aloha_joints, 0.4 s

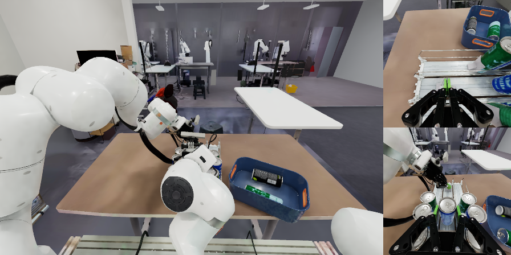R joints -23 -79 91 -142 37 154 54, 363 11 150, 89 -9 -44, -11 -99 0, 52. L joints -42 25 17 -106 -67 125 113, 552 -16 69, -8 -70 -71, -99 11 0, 1. Camera -155 7 569, 88 3 -47, 3 -100 -1
[-0.741, 0.443, 0.304, -1.850, -1.166, 2.183, 1.970, 0.01, -0.408, -1.371, 1.586, -2.478, 0.638, 2.690, 0.943, 0.62]

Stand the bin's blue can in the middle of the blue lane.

[-0.741, 0.443, 0.304, -1.850, -1.166, 2.183, 1.970, 0.00, -0.418, -1.376, 1.619, -2.486, 0.645, 2.710, 0.959, 0.14]
